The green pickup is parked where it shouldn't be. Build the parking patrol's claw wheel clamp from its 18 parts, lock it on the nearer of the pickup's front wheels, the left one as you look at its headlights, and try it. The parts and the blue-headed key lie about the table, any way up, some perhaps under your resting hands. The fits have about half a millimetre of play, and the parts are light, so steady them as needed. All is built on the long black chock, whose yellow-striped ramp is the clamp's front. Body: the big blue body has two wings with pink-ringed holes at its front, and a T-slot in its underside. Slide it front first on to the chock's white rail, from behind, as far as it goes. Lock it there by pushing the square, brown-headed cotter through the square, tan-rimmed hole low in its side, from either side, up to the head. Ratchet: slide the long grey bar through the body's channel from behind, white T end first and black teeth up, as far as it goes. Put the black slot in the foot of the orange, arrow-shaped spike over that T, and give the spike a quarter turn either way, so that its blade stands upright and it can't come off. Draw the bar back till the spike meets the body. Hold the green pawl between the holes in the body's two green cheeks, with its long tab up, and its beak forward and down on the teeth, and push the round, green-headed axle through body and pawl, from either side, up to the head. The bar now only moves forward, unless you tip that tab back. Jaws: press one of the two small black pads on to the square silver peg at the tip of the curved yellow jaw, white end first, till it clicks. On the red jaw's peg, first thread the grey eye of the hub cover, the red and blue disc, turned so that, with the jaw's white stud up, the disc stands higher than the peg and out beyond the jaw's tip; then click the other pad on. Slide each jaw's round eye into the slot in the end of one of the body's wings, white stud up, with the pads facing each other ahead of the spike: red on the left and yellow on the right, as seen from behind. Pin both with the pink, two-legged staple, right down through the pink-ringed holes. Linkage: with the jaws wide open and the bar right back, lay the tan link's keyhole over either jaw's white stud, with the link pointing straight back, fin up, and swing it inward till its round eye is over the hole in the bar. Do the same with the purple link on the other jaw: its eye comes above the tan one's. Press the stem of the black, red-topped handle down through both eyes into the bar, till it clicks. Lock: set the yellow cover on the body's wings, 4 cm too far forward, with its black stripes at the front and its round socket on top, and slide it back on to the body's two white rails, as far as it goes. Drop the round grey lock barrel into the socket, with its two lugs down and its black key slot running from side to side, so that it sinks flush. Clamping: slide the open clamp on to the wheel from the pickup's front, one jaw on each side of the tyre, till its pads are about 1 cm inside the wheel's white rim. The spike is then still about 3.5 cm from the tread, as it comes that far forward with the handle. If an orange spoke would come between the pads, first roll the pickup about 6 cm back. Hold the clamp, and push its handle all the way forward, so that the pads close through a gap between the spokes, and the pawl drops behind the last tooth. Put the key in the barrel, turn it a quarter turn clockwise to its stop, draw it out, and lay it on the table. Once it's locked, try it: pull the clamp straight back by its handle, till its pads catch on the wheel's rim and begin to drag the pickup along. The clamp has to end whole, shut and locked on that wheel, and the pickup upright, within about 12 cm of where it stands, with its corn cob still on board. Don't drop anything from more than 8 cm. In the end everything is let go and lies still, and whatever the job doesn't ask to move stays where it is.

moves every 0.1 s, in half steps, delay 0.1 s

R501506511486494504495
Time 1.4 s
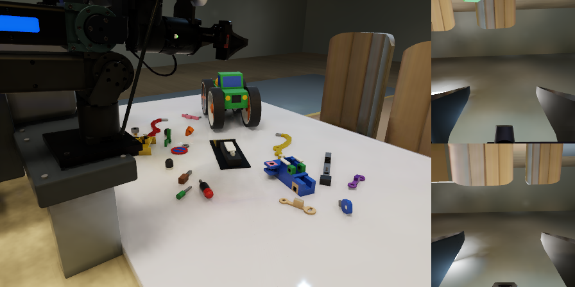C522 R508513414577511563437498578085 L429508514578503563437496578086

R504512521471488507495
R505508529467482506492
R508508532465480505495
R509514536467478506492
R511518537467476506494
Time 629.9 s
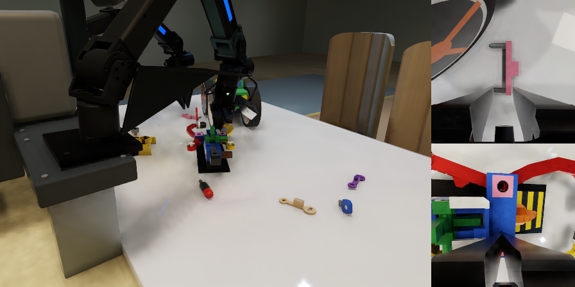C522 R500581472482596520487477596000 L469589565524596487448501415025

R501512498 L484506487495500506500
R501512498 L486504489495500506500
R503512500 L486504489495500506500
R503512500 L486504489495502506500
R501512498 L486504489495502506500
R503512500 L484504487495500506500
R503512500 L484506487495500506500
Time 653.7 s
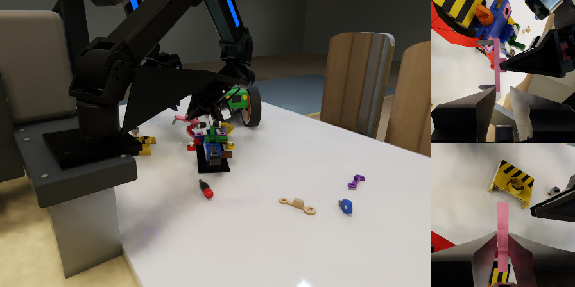C522 R479570473431571514472457586011 L472564478548549427548416475018

L495508503
L497508503
L497506503
L497506503
L497506503
L497506503
L497506503
L497504503
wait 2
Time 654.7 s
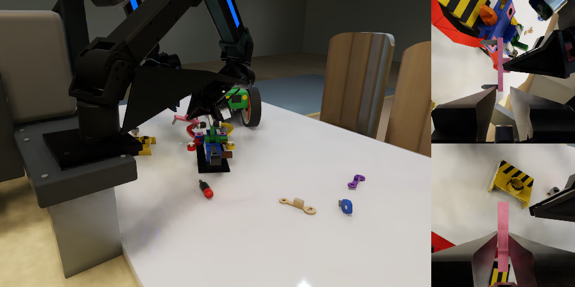C522 R479570473431571514472457586011 L472565478548550428549417475018

hold
R516496500492508488490 L493494515502488510500
R530494498483516476490 L488484531505476522500
R541494497478520467490 L486480540506470528500
R541496494474520466490 L481482539505468529500
R539498493474520466490 L475486537502466530500
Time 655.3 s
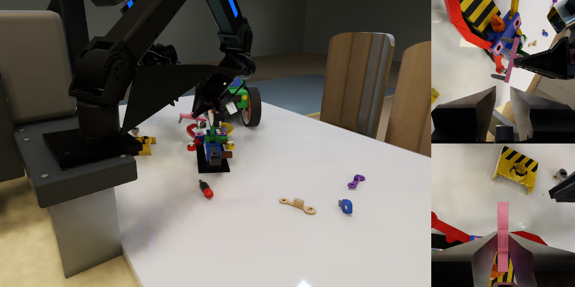C522 R484568473443581512475469592011 L470561483551559437562424480018

R539498493474520466490 L475484537500464528500
R543496494475522464490 L475484537501464527500
R543496494475522464490 L473484537503464525500
R536514493480518471490 L471484536501462524500
R528532494483514476490 L470484535501462524500
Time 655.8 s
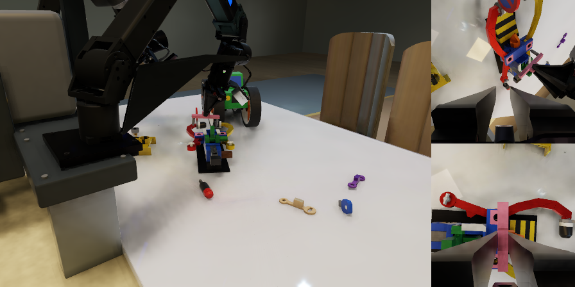C522 R492567472466594503485491599011 L464557492553571454580440498018

R518528497489508486490 L468486533501462521500
R511518496493502492490 L465486534502462520500
R507506498 L465486534502460520500
R507506498 L466484532502460517500
R507506498 L465486531500460516500
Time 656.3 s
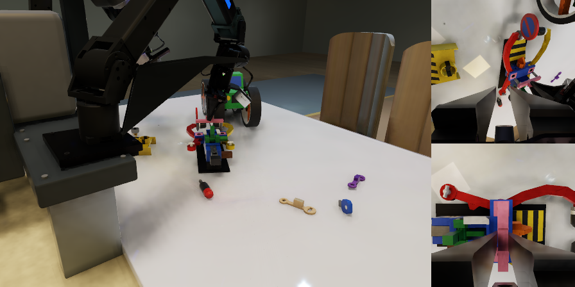C522 R494570472472596500489497599011 L455553500552581472585453523018

R507506498 L463486529501458514500
R507506498 L462486528503458513500
R507506498 L460486530503458513500
R507506498 L460486530503458513500
R505506497 L460486527502458510500
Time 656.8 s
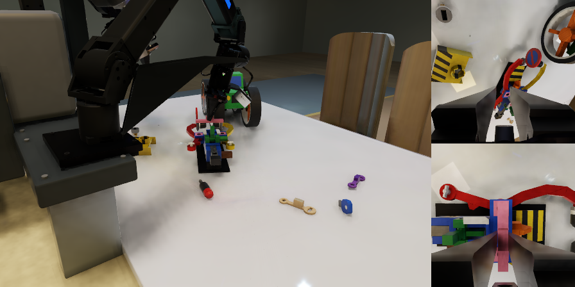C522 R494571472473596500489497599011 L446550507548587491578462550018

R504504498 L459488526504458508500
L459488526504458508500
L459486526505458507500
L460486524505458504500
L476490517503474503500
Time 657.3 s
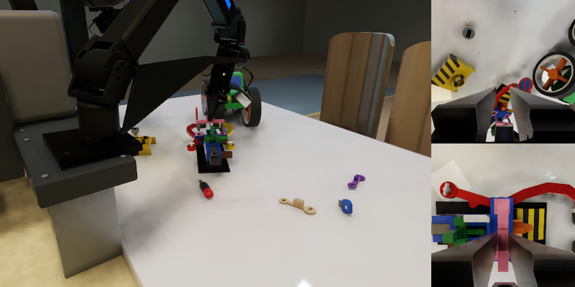C522 R495571471474596499489498599011 L435547512541591509560466572018

L479492514503476503500
L479490514504476501500
L477490515506474499500
L487492513504484498500
L490494510504486498500
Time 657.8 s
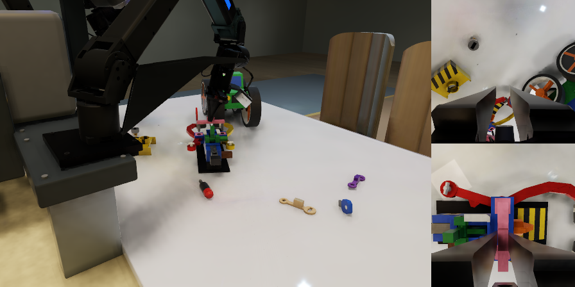C522 R495571471474597499489498599011 L428546515536591518545466582018

L492492509504488498500
L491492511504486498500
L491492511504486498500
L490492510504488498500
L490492510504488498500
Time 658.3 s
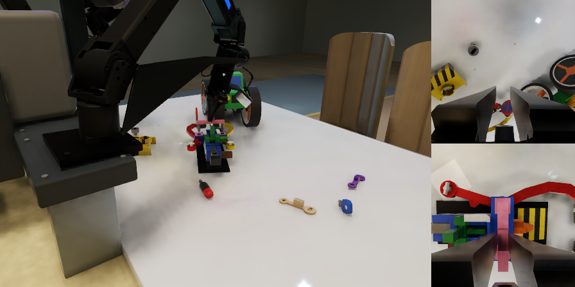C522 R495571471474597499489498599011 L425545516533591523536465586018

L497494507504494498500
L502494507
L505494507
L506494505
L508494506
L508494506
L508494506
L508494506
L508494506
L506494505
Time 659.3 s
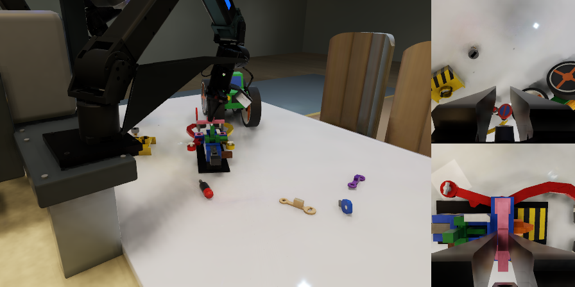C522 R495571471474597499489498599011 L423545516532591525533464587018

L505494504
L503496503
L503496503
L503496503
L503498503
L503498503
L504496501
L503496503
L503498503
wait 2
R500506500 L502496501
R498510499497500500490
R500508500
hold
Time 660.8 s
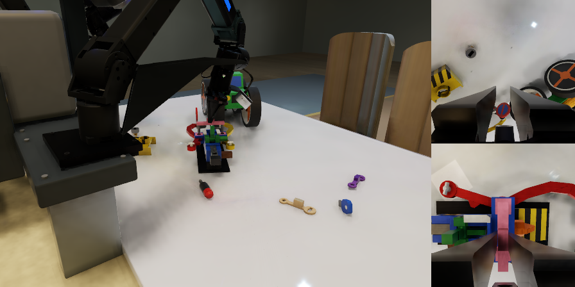C522 R495572471474597498489499599011 L423544517533591526532463587018

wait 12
R500504500
R500506500
R500506500
hold
hold
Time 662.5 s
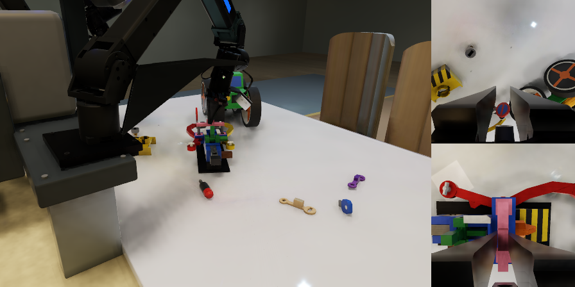C522 R495573471474596497489500599011 L424544517533591527532463587018

hold
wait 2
R500506500
R500508500
R500506500
hold
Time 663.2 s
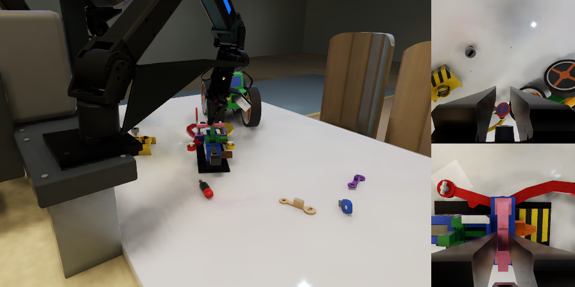C522 R495574471474597498489499599011 L424544517533591527532463587018

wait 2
R500506500
R500512500
R500510500
R500504500
hold
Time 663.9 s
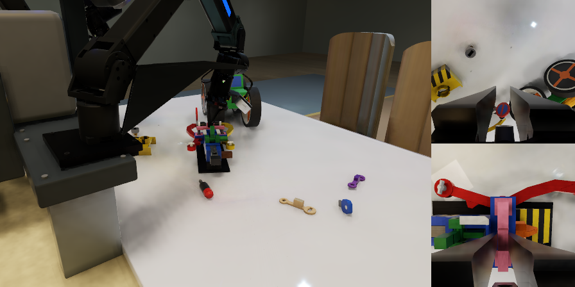C522 R495576471474597498489499599011 L424544517533591527532463587018

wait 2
R500506500
R500512500
R502514501
R502518501
R502516501
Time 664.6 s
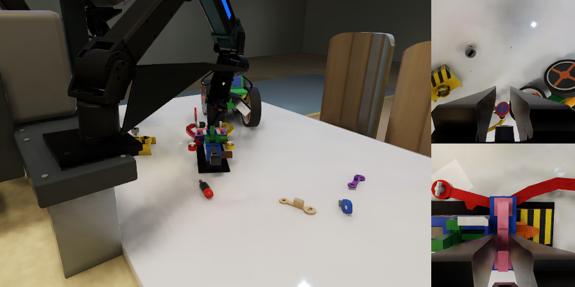C522 R495578471474597498489500599011 L424544517533591526532463587018

R502514501
R500508500
hold
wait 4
R500502500502500501514
hold
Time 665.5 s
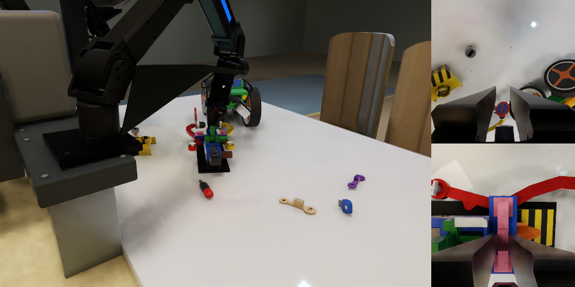C522 R495579471474597498489499599012 L424544517533591526532463587018

hold
R501498496497498500491
R499498494497498500490
R500498497498500499495
R502496501
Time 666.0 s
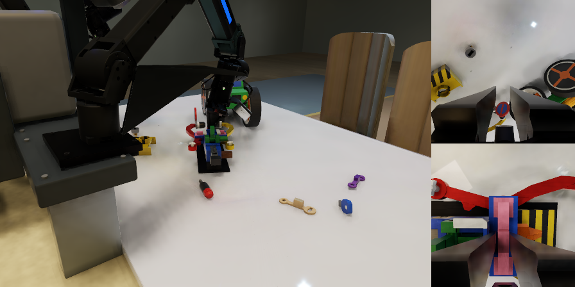C522 R495580471473596498489499599015 L424544517533591526532463587018

R502494501
R502494501
R502494501
R502494501
R502492501
R502492501
R502494501
R502494501
R502492501
R502492501
R502494501
R502494501
R502494501
R502492501
R502492501
R502496501
R500498500
R500498500500500500485
R502498501500500500485
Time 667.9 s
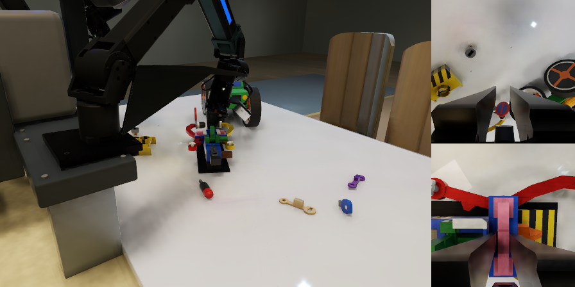C522 R495581471474596498489499599013 L424544517533591526532463587018

R502498501500500500489
R502498501500500500489
R500498500500500500489
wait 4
R515498504500498500490
R529498508500494500490
R538498513501492498490
R548498513504492495490
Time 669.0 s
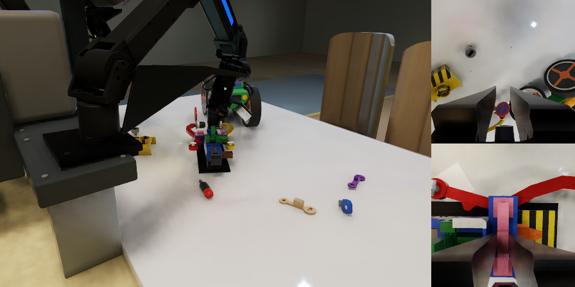C522 R495580471471596496487500599011 L424544517533591526532463587018

R541500513503494493490
R541500513503496493490
R540500511502494491490
R541500513505494491490
R537500512505496491490
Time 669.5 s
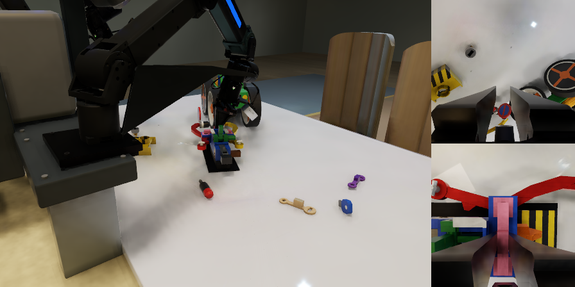C522 R500580473470595495483500599011 L424544517533591526532463587018

R535500510505496491490
R535500510502496491490
R537500512502496491490
R538502510503496490490
R536502509505498491490
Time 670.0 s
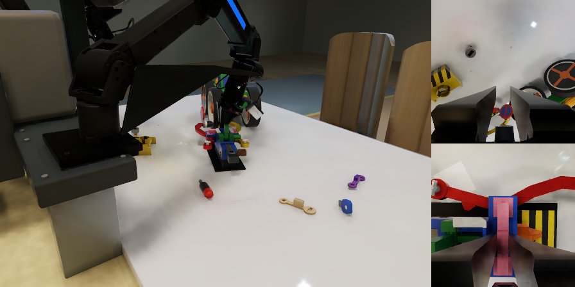C522 R504580474470595494481500598011 L424544517533591526532463587018

R531502507505498491490
R526502506505498491490
R525502507503500490490
R525502507503500490490
R523502506502500491490
R525502507502500491490
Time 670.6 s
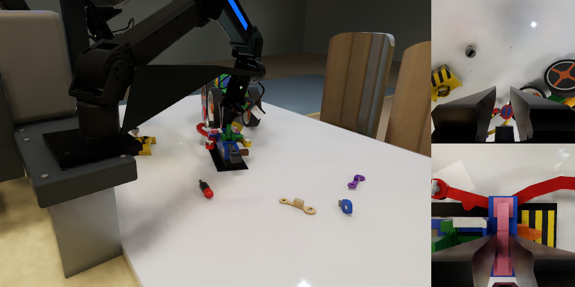C522 R505580474470595494480500598011 L424544517533591526532463587018

R525502507503500490490
R523502506503500490490
R523502506505500491490
R523502506503500490490
R525502507503500490490
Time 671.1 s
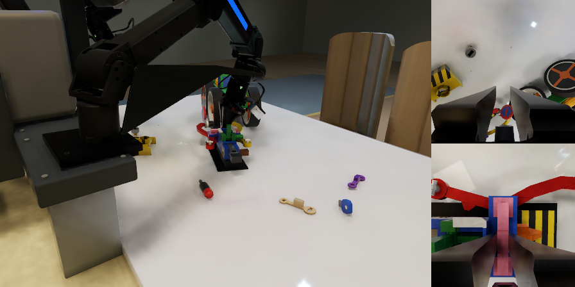C522 R505580474470595494480500598011 L424544517533591526532463587018

R523500506503500490490
R523500506503500490490
R529502508503500490490
R536502509503500490490
R539500509503500490490
R539500509505500491490
R538502507503498493490
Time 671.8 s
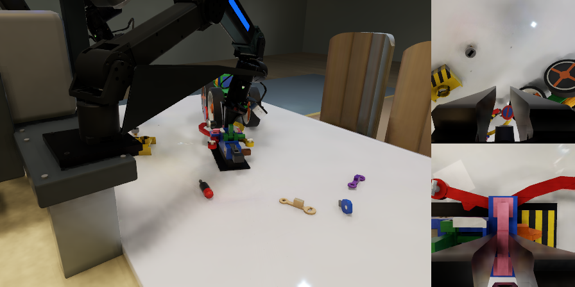C522 R507580475470595494481500598011 L424544517533591526532463587018

R535502508502498491490
R529502505502500491490
R525502504503500490490
R525502504503500490490
R525502504503500490490
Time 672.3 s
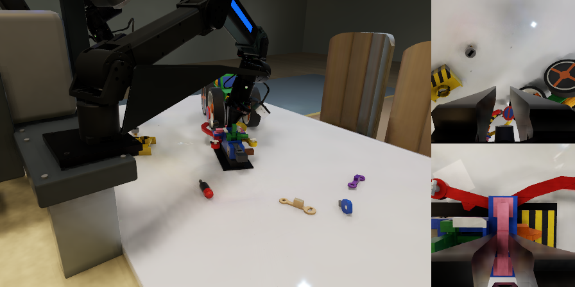C522 R508580475470595494480500598011 L424544517533591526532463587018

R525502504502500491490
R525502504502500491490
R525500504503500490490
R525502504503500490490
R525502504503500490490
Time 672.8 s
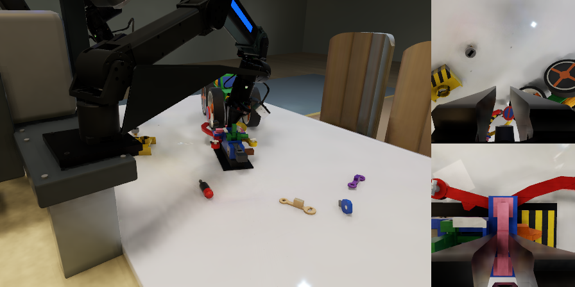C522 R508580475470595494480500598011 L424544517533591526532463587018

R525502504502500491490
R525502504503500490490
R525500504503500490490
R525502504503500490490
R525502504502500491490
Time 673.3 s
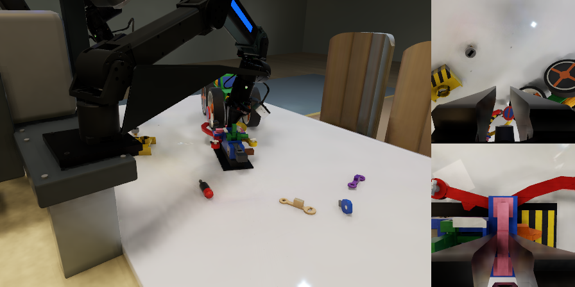C522 R508580475470595494480500598011 L424544517533591526532463587018

R525502504502500491490
R519500502503500490490
R513500503503500490490
R513500503502500491490
R509500502501500493490
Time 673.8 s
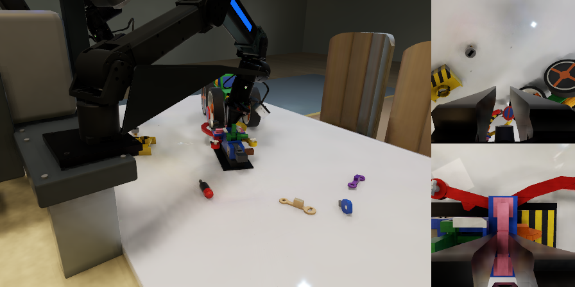C522 R508580475471595495480499598011 L424544517533591526532463587018

R502498501502500494490
R502498501502500494490
R504498501
R504498501
R506498502
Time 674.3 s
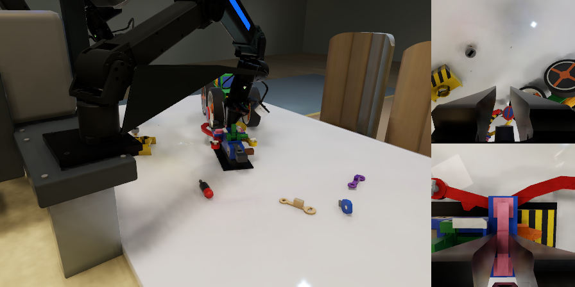C522 R508581475473596496480498598011 L424544517533591526532463587018

R506498502
R504498501
R504498501
R506498502
R506498502
R504498501
R504498501
R506498502
R506498502
R504498501
R504498501500500497514
R506498502500500497511
R504498501500500497508
R504498498
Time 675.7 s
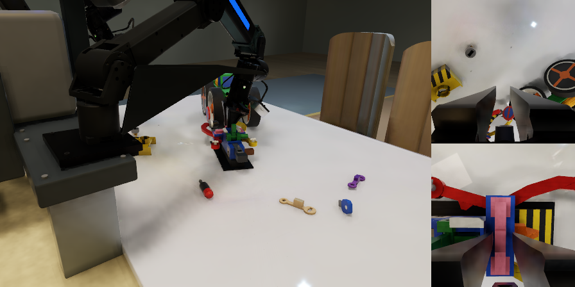C522 R508580476473596497480498598021 L424544517533591526532463587018

R504498498
R504498495
R503500497
R503500497
R503500497
R503500497
R503500497
R503500497
R503500497
R503500497
R503500497
R503500497
R503500497
R503500497
R503500497
R508474496
R512450494499502502500
R532450477500508500500
R550464466503516497500
R556480463504518495500
